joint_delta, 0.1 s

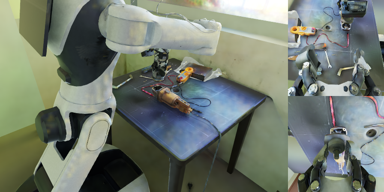R joints -2 -71 -8 -90 -8 -14 76, 356 -8 135, -10 11 -99, 99 -5 -11, 39. L joints 6 -21 13 -89 49 -53 24, 398 214 232, 8 -88 -46, -100 -9 0, 85. Camera -336 -725 649, 53 65 -55, 77 -64 0

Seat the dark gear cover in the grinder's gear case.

R507493484484473497505461 L485499517500499502502501
